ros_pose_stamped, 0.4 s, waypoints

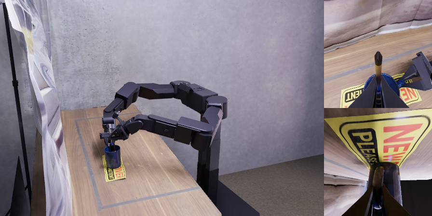R 727 96 64, 22 67 -70, -95 32 0, 11. L 741 168 172, 76 -41 -51, -47 -88 1, 6. Base. Camera 1164 1529 840, -44 -83 -34, -89 46 0
right_pose: {position: {x: 0.7273, y: 0.0961, z: 0.0639}, orientation: {x: -0.539, y: 0.749, z: 0.225, w: 0.312}}
right_gripper: {position: 0.0114}
left_pose: {position: {x: 0.7413, y: 0.1676, z: 0.1716}, orientation: {x: 0.843, y: -0.208, z: 0.481, w: 0.125}}
left_gripper: {position: 0.0056}
base: {forward: 0.0000, left: 0.0000, turn_left: 0.000}

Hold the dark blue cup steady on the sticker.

right_gripper: {position: 0.0069}
left_pose: {position: {x: 0.7458, y: 0.1668, z: 0.1642}, orientation: {x: 0.848, y: -0.209, z: 0.471, w: 0.122}}
left_gripper: {position: 0.0000}
